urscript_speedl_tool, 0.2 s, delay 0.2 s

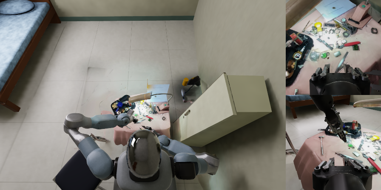R -33 1353 469, -58 56 59, 70 -3 71, 26. L -82 1334 548, 27 88 39, 81 1 -58, 40. Camera 1435, -1 85 52, 100 1 0

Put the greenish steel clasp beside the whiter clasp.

speedl(in_tool([-0.027, 0.061, -0.089, -0.10, 0.04, 0.05]), a=5) # right
rq_move(191) # right
speedl(in_tool([0.006, 0.020, 0.041, 0.13, -0.01, -0.22]), a=5) # left
rq_move(153) # left
